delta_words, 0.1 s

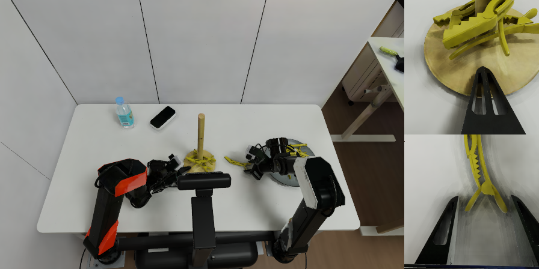R 216 942 448, -54 78 32, 51 0 86, 45. L -37 938 436, 75 37 55, 58 2 -81, 0. Camera 953, 2 84 54, 100 -2 0

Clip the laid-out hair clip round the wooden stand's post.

R down 1 tipaway 0 close 43 L left 6 down 21 near 6 tipnear 3 tipleft 3
